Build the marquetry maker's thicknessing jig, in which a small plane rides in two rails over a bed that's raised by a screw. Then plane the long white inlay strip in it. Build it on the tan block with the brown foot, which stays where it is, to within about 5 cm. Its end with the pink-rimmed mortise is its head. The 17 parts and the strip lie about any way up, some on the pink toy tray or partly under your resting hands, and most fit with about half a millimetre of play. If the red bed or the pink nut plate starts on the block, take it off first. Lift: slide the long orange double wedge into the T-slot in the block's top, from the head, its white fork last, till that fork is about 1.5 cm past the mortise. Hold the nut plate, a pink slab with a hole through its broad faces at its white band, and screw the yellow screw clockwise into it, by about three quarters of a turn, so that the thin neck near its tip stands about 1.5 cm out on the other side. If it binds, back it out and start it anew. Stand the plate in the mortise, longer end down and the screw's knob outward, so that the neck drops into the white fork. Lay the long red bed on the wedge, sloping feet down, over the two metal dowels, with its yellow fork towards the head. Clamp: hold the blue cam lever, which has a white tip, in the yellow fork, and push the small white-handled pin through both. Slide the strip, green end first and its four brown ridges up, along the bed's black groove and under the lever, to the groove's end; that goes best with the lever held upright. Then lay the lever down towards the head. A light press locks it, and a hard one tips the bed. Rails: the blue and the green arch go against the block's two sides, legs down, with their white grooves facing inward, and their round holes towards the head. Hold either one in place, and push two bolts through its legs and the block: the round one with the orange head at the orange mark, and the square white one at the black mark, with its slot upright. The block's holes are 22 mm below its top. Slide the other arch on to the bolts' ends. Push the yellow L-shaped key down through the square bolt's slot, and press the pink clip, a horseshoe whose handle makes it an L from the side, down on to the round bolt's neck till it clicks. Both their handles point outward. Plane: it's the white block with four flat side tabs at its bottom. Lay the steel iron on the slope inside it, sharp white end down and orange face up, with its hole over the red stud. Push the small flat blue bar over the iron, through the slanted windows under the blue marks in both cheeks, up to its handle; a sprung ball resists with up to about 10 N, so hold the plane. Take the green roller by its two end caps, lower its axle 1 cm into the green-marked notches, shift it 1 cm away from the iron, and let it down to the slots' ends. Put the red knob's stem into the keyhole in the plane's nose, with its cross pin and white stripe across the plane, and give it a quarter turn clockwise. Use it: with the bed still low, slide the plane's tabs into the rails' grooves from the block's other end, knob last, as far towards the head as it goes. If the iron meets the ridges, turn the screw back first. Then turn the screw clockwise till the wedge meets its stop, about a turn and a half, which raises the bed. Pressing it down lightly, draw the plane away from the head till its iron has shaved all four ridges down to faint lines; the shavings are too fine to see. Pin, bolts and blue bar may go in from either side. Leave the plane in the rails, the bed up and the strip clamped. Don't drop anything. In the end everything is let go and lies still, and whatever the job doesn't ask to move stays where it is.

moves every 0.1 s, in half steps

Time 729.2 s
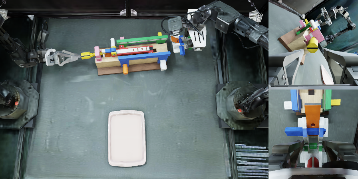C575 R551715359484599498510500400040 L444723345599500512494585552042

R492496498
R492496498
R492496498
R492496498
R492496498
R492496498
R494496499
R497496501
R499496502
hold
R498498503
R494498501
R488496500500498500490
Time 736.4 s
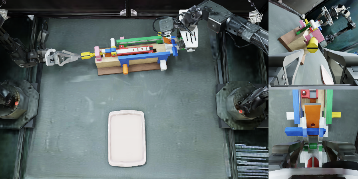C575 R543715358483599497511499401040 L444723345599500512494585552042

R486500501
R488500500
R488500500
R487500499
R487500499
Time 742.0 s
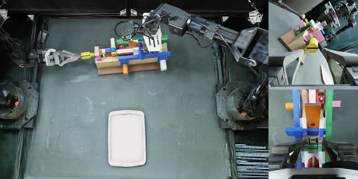C575 R509715354483599497511499401040 L444723345599500512494585552042

R473498498
R473498498
R473500498
R473498498
R474498496
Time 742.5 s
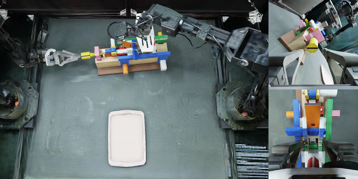C575 R503715353483599497511499401040 L444723345599500512494585552042

R474498496
R473498498
R476498497
R480498497
R485498498
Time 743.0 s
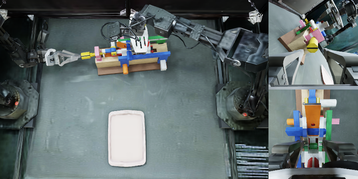C575 R498715353483599497511499401040 L444723345599500512494585552042

R488498497
R489498498
R489498498
R490498496
R489498498
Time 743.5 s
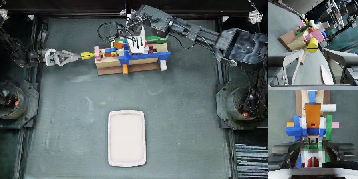C575 R495715352484599497511499401040 L444723345599500512494585552042

R494498499
R497500498
R498498499
R500498500
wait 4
L511498502498500499500
L521498501
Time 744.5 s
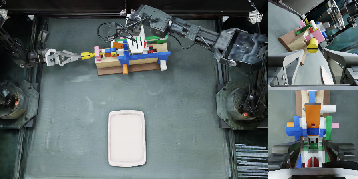C575 R495715352484599497511499401040 L444723345599500512493585552042

L519498500
L518498504
L517498506
L520498505500500500500
L514498504
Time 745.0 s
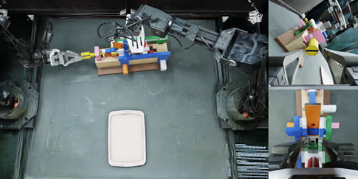C575 R495715352484599497511499401040 L448723345599501512493586551042

L513496506
L514496508
L519494507
L516494505
L510494504
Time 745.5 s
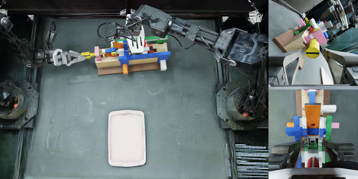C575 R495715352484599497511499401040 L451724345599501512493586550042

L506494506
L503494507
L502494504
L502494504
L502494504
L502494504
L502494504
L502494504
L502496504
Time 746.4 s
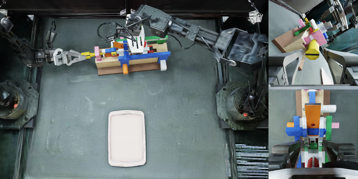C575 R495715352484599497511499401040 L451723346599501512493586551042

L502496501
hold
hold
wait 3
L499500502498500499460
L499500502498500499460
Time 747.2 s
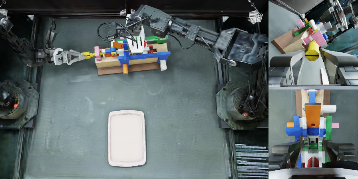C575 R495715352484599497511499401040 L451723346599501512493586551027

L499500502500500500472
L500500500500500500475
L500500500500500500476
L499500502500500500476
L500500500516500501490
L501500503533500504490
L501500503561500507490
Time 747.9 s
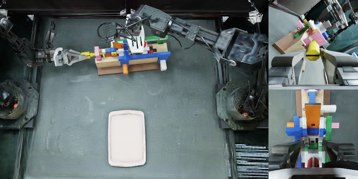C575 R495715352484599497511499401040 L451723346599501512492578562025

L502502501583498511490
L501500503592498510490
L500500500594498511490
L500500500594498511490
L500498500592498510490
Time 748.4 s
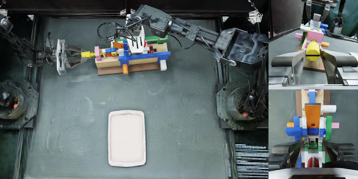C575 R495715352484599497511499401040 L452723347599500512488513598025

L501498498592500510490
L499500497591498512490
L500500496591498512490
L500500496591500512490
L500502496590500511490
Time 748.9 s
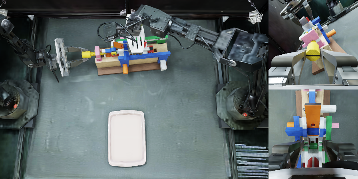C575 R495715352484599497511499401040 L452723348599500512490438578025

L499502494589500512490
L499504494589498512490
L500504496589498512490
L500506493587500511490
L499506494587500511490
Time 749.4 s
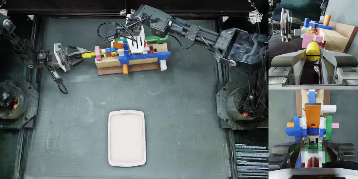C575 R495715352484599497511499401040 L452722348599500513498401512025

L499506494587498511490
L499506494589498512490
L500506496569500510490
L499504497550500507490
L499506497524500503490
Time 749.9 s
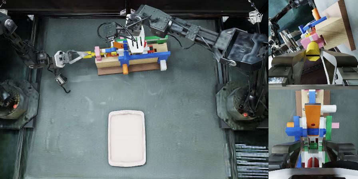C575 R495715352484599497511499401040 L453721347599499512505411454025

L499508497506500501490
L499506497497500501517
L499506497496500500517
L499506497496500500513
L499508497
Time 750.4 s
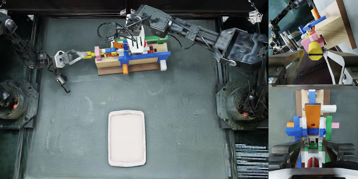C575 R495715352484599497511499401040 L453721347599499512505413452040

L498508496
L499508497
L499508497
L498508499479500499500
L498508499462502497500
L498508499433502494500
L498506499412502490500
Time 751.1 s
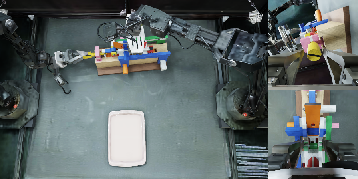C575 R495715352484599497511499401040 L453722348599500512502402478040

L498504499403502490500
L498504496401502489500
L499506494401502489500
L498504496400502487500
L498504496400502487500
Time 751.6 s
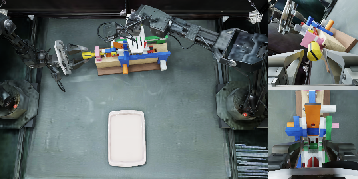C575 R495715352484599497511499401040 L453723348599500512493416553040

L497504493401502489500
L497504493401502489500
L498504496401502489500
L498504496403502490500
L497502498403502490500
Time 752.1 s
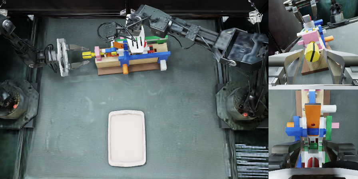C575 R495715352484599497511499401040 L453723346599500511489480597040

L497500498403500490500
L494500501404500488500
L496502502404500488500
L495502504406500489500
L496502502403500490500
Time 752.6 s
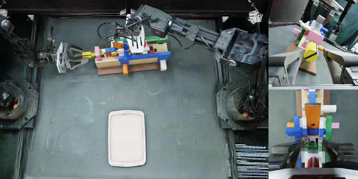C575 R495715352484599497511499401040 L453723346599500511491556583040

L495502504403500490500
L495502504423500492500
L497502505445498494500
L495504504472498497500
L495504504488498500500
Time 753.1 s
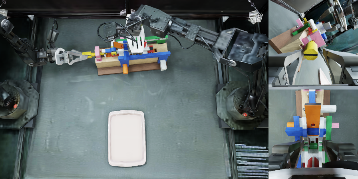C575 R495715352484599497511499401040 L453722345599500511495587548040

L496506502
L497506505
L497506505
L497504505
L497504505
L497504505
L497504505
L497504505
L497504505
L497504505
L496504502
L496504502
hold
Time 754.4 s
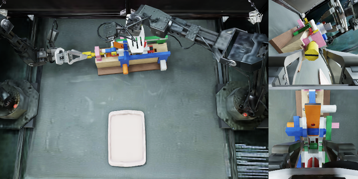C575 R495715352484599497511499401040 L453723346599501511494588547040

L498502499498500499460
L498504499498500499460
L498502499500500500474
L500500500500500500475
L500502500500500500475
L500500500500500500475
L500502500517500503490
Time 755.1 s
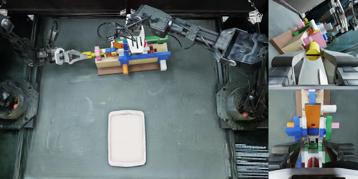C575 R495715352484599497511499401040 L453723346599500511494587548025

L500502500533500504490
L500502500563500508490
L500502500585498510490
L503500499594498511490
L501502498593498513490
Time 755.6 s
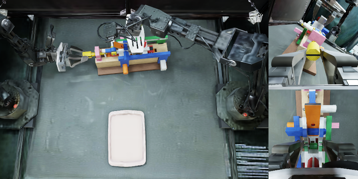C575 R495715352484599497511499401040 L453723347599500511490546588025

L500500500594498511490
L500500500596498512490
L501500498593498513490
L501500498593498513490
L501500498593498513490
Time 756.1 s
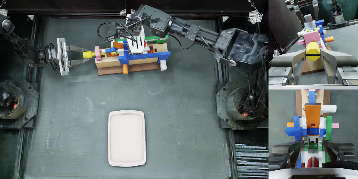C575 R495715352484599497511499401040 L453723347599500512489469594025

L499500497593498513490
L499500497591498512490
L500500496591498512490
L500502496591498512490
L500502496591498512490
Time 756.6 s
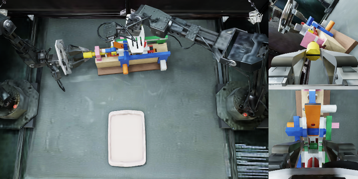C575 R495715352484599497511499401040 L453722348599500512494410543025

L501502494590498511490
L501504494590498511490
L500504496591498512490
L500502496590498513490
L500504496569500510490
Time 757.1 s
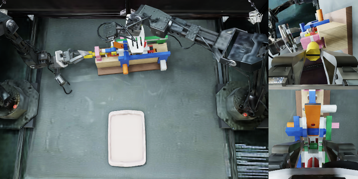C575 R495715352484599497511499401040 L454722348599499512503405468025

L502502497551500508490
L502504497525500506490
L500504496508500502490
L500504496499500502516
L500504496497500501517
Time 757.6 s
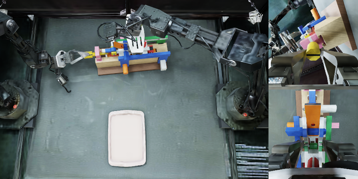C575 R495715352484599497511499401040 L454722348599499512505412452032

L500504496497500501514
L500504496
L501504494
L501504494
L501502494
L501502494479502499500
L501502494464502497500
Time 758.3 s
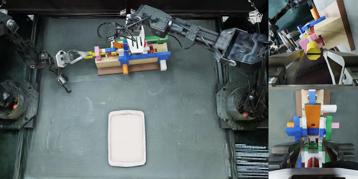C575 R495715352484599497511499401040 L454722348599500513505409458040

L501502494436504493500
L501502494415504490500
L500500493404504488500
L500498493402502487500
L501498491402502487500
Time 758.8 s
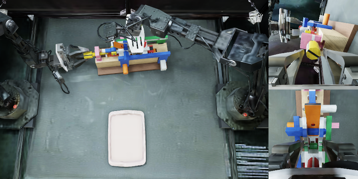C575 R495715352484599497511499401040 L454723349599500513497403525040

L501498491402502487500
L502500489402504487500
L502500489402504487500
L502500489401504489500
L501498491402504487500
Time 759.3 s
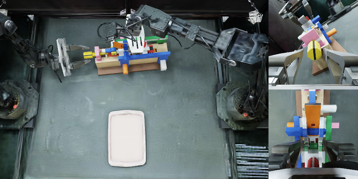C575 R495715352484599497511499401040 L454724348599500513489450586040

L499498490404504488500
L500496493404502488500
L500496493404502488500
L499496494406502489500
L498496496406502489500
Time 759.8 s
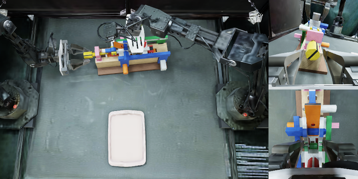C575 R495715352484599497511499401040 L454724347599501512488528595040

L498496499406502489500
L501494498407502487500
L501494498407502487500
L501494498426500490500
L498496499446500492500
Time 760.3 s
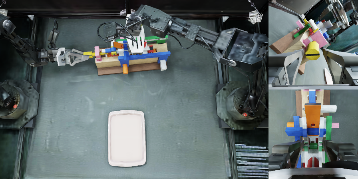C575 R495715352484599497511499401040 L454723346599501511493584554040

L498498499472500497500
L498498499489500498500
hold
hold
hold
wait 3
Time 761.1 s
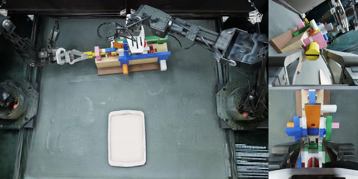C575 R495715352484599497511499401040 L454723346599501512494588547040

L500500500500500500460
L501500498500500500460
L501500498500500500474
L501500498500502500475
L501500498500502500475
L500500500500500500475
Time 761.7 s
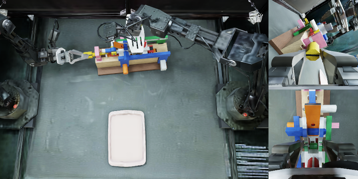C575 R495715352484599497511499401040 L454723346599500512494588547025

L501500498517500503490
L501502498533500504490
L503500499563500508490
L503500499585500510490
L503502499593500513490
